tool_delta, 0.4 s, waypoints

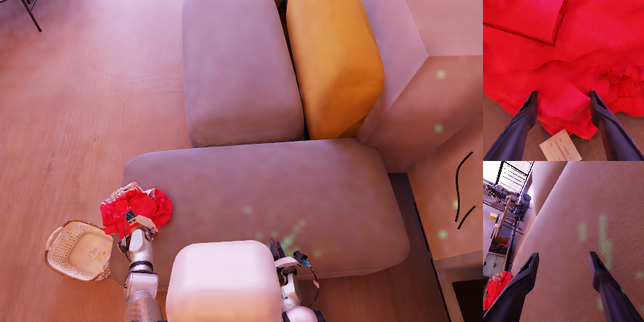R 120 1058 197, -13 27 95, 59 80 -14, 43. L -377 1086 259, -31 82 49, 85 0 53, 43. Camera 1120, 0 90 44, 100 0 0

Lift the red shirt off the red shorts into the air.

L497500501500499500500
